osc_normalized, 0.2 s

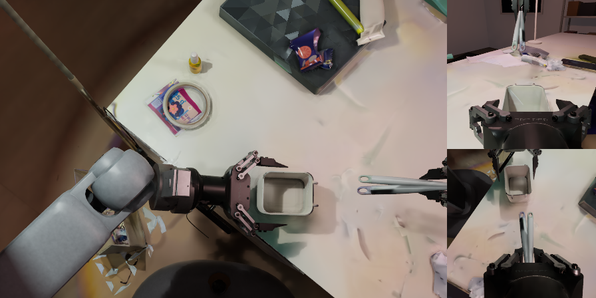R 386 -281 201, 1 19 -98, 100 -1 1, 19. L 361 -95 75, 5 -94 -34, -100 -5 1, 101. Camera 304 30 882, 16 0 -99, 9 -100 2

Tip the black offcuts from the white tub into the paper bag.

[0.000, 0.000, 0.000, 0.000, 0.000, 0.000, 1.00, -0.004, 0.047, 0.197, 0.003, 0.003, 0.000, -1.00]
